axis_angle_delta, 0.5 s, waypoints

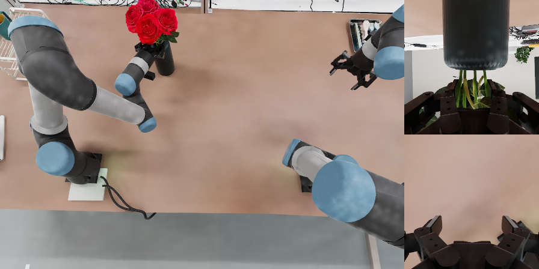R 327 -527 306, -3 1 -100, -66 -75 1, 85. L 546 213 228, 93 -30 -20, 31 95 0, 39. Camera -145 -18 1018, 31 1 -95, 4 -100 0

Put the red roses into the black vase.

left position: 0.1 0.1 -0.8; rotation: -0.54 -0.04 0.84 0.2; gripper: 0.0
